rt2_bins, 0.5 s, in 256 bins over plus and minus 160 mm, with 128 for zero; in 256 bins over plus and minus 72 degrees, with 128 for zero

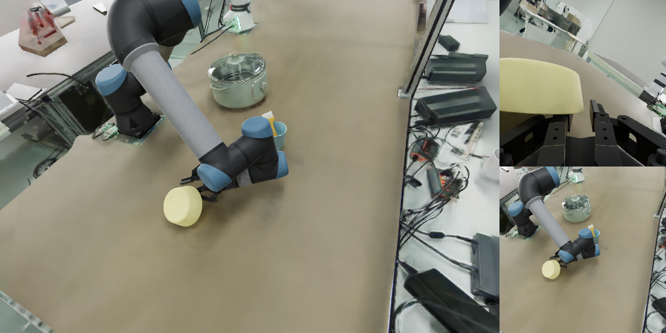R 427 -233 60, -86 -50 -13, -49 71 50, 22. Camera 838 -537 650, -34 56 -75, 91 41 -11

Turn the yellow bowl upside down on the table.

0 144 138 111 144 99 126 189
